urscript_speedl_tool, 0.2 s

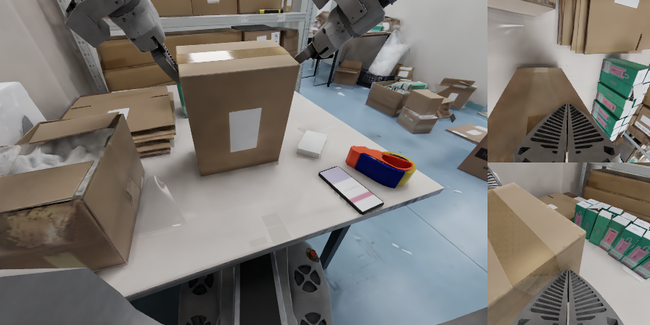R 102 151 580, -63 67 39, 45 -9 89, 0. L -163 141 511, 21 83 51, -33 -43 84, 0. Base. Camera 1162, -1 63 78, 100 2 0

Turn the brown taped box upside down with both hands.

speedl(in_tool([0.035, 0.012, 0.009, 0.01, 0.01, 0.00]), a=5) # right
rq_move(255) # right
speedl(in_tool([-0.008, 0.036, 0.006, 0.03, -0.02, 0.01]), a=5) # left
rq_move(255) # left
set_base([0.000, 0.000, 0.00])
